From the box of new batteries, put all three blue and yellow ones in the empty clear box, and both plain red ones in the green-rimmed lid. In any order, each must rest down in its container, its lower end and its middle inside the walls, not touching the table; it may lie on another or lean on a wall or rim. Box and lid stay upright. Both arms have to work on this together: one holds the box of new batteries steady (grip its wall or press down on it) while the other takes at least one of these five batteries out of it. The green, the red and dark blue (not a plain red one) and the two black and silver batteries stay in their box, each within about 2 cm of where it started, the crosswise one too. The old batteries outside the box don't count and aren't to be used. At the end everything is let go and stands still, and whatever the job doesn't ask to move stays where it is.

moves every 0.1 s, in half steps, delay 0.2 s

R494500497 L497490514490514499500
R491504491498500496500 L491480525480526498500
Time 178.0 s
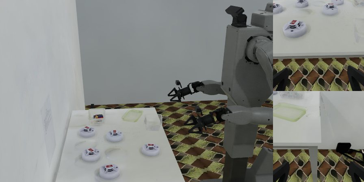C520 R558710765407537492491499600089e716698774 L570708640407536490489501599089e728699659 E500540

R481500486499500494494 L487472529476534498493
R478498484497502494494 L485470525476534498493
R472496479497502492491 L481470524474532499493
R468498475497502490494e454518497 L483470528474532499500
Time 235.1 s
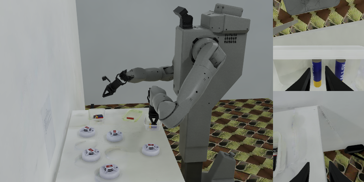C520 R437702753426568495502509600029e565683817 L527723687502600500492501400022e543663581 E500540

L461418510502498502500
L438456516502496502500e442450514
L426478516498492502500e438448520
L452484513e452456515
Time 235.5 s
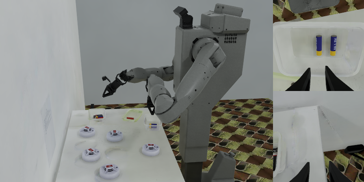C520 R437702753426568495502509600029e565683817 L520707688501600501494501400022e537656581 E500540

L440484518502494504500
L438494520502492502500
L430504519500488500500
L452502517500492500500e468476519
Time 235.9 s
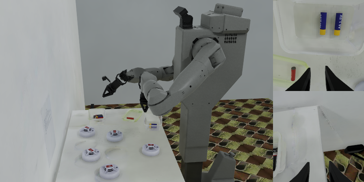C520 R437702753426568495502509600029e565683817 L510705691500600501499501400022e529650584 E500540

L450496519502492500500e466470521
L434492517500490502500
L419496522500488502500
L448500517500492500500
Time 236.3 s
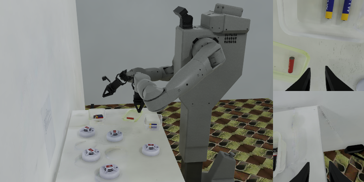C520 R437702753426568495502509600029e565683817 L497706694501600500507500400022e524647589 E500540

L454500519502492500500
L443498522502490500500e471480527
L426498520500488500500e466476535
L442490516500492502500
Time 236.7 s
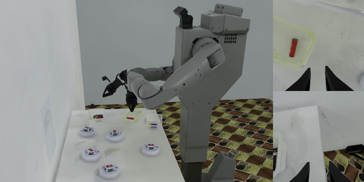C520 R437702753426568495502509600029e565683817 L488706697501600500512500401022e520646594 E500540

L446494519502492502500
L443500522502490500500
L427504521500488500500
L452500519500494500500e477484530
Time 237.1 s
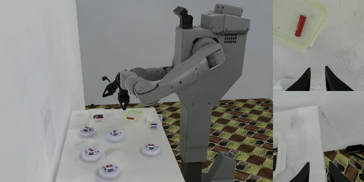C520 R437702753426568495502509600029e565683817 L476705699500600500520500402022e515643599 E500540

L450494521502494500500e477482532
L437492522500490500500
L424500520500488502500
L452500519500494502500
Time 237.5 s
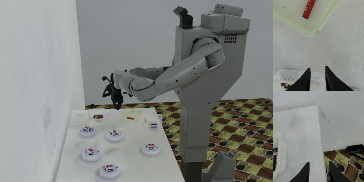C520 R437702753426568495502509600029e565683817 L464706702501600500526500404022e511641605 E500540

L454498519500494500493
L441498522502490500493
L423496524502486500500
L448496519500492500500
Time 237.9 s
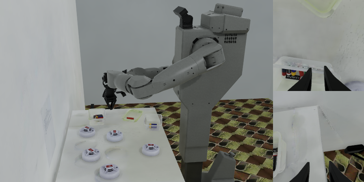C520 R437702753426568495502509600029e565683817 L453706705501600500533499405017e508641613 E500540

L456506520
L456514522e486492543
L450518519e487494545
L460512516
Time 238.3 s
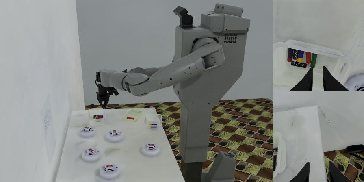C520 R437702753426568495502509600029e565683817 L441707708501600500537500407015e505640622 E500540

L474506513
L487512509
L493518505
L496520502
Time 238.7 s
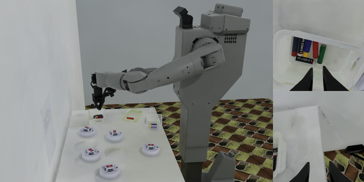C520 R437702753426568495502509600029e565683817 L435710711501600500537500407015e503640629 E500540

L500520504
L502522504
L500520504
L500518504
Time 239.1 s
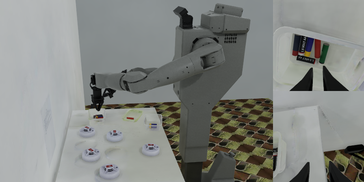C520 R437702753426568495502509600029e565683817 L433712711501600500538500407015e503641630 E500540

L500514504
L502508502e506514503
L502504502e506512501
L504506502
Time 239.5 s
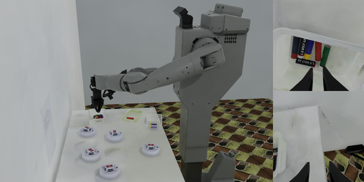C520 R437702753426568495502509600029e565683817 L433715711500600500538500407015e504642631 E500540

L502504502
hold
hold
hold
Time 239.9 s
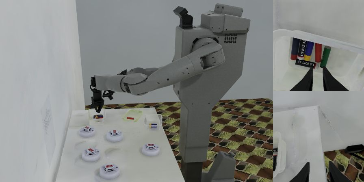C520 R437702753426568495502509600029e565683817 L433715711501600500538500407015e504643632 E500540

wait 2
L500512500
L502524500502502500500
L504532500500504500500
L506538499
L504534500
L504530504
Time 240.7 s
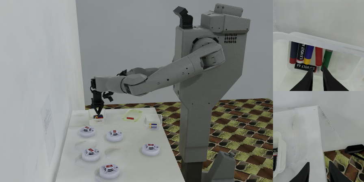C520 R437702753426568495502509600029e565683817 L433719711500600500536500407015e505645632 E500540

L502524502e509524507
L502522500e509524507
L506520501
L504516500
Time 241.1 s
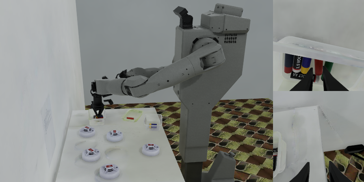C520 R437702753426568495502509600029e565683817 L433725711500600500536500407015e506648634 E500540

L500506504
L497502506
L497502508
L497502508
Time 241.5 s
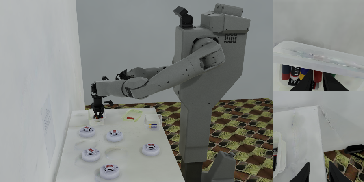C520 R437702753426568495502509600029e565683817 L434727712501600500536500407015e507650635 E500540

L499504506
L502506502
L502508500
L502510498
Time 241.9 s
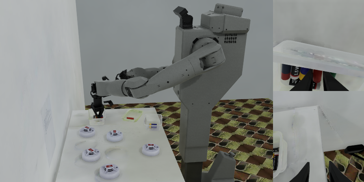C520 R437702753426568495502509600029e565683817 L433727712501600500536500407015e506650636 E500540

L502510498
L502508498
L502506498
hold
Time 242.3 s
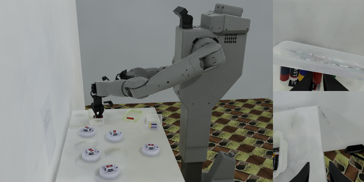C520 R437702753426568495502509600029e565683817 L433727712500600500536500407015e506650636 E500540

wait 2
L500502498500502500493
L500500500500502500493
L500500500500500500495
L500500500500500500495
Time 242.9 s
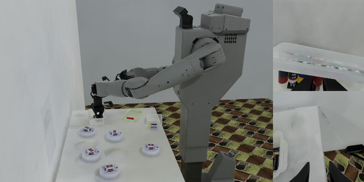C520 R437702753426568495502509600029e565683817 L433728712501600500535500406013e507650636 E500540

L500500500502500500495
L498484498
L495466493
L495432493
L491402493
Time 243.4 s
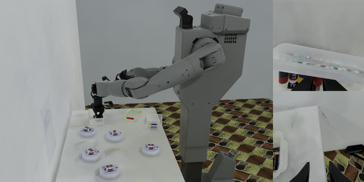C520 R437702753426568495502509600029e565683817 L434727712501600501535500406013e506649636 E500540

L512396505500506502490
L539408510500512504490
L563450517502520502504
L573488514500524500500
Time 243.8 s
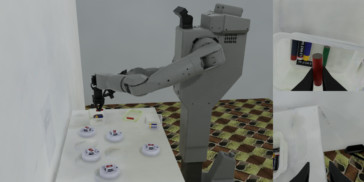C520 R437702753426568495502509600029e565683817 L437708713500600501531501405013e505644630 E500540

L568504507498524498490
L567504509498524498490
L569498513500526500504e502490476
L565496513500524500500e500488478
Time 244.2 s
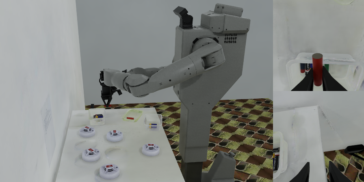C520 R437702753426568495502509600029e565683817 L451707716501600501515501401013e505643624 E500540

L561492512500524502500
L563490515502526502490
L561494512500524500490
L565498513500524500504
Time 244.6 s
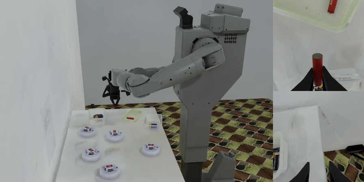C520 R437702753426568495502509600029e565683817 L463707719501600501499501400013e506642621 E500540

L567498515500526500500
L563496513500524500490
L561500514500522500490
L553502512500520502504
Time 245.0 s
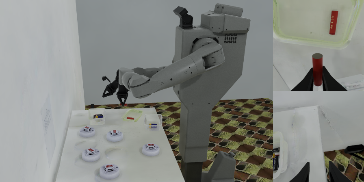C520 R437702753426568495502509600029e565683817 L478706723501600501480501402013e507643619 E500540

L549504509500516500500
L539502508500512500490e508518501
L524500504500508500490e508516501
L518510504500504500504
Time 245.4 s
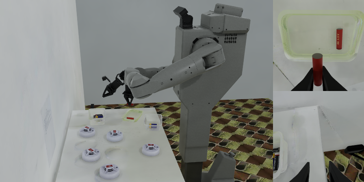C520 R437702753426568495502509600029e565683817 L487707725501600501470501405013e507644619 E500540

L510516503
L508514503500500500490
L508512501
L510514501500500500504
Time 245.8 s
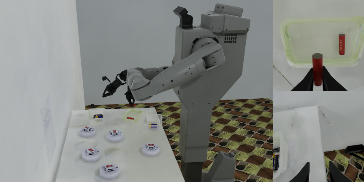C520 R437702753426568495502509600029e565683817 L490709725501600501467501406013e508647619 E500540

L508514501
L506512503500500500490
L506508503e510520503
L502502502500498500504e508516501
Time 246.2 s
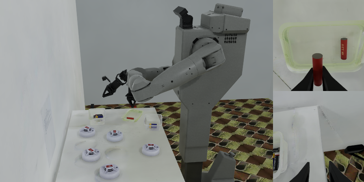C520 R437702753426568495502509600029e565683817 L491712725501600501467501406013e509648619 E500540

L504502502
L500498500500500500490
L498496500
L496496500500500502504
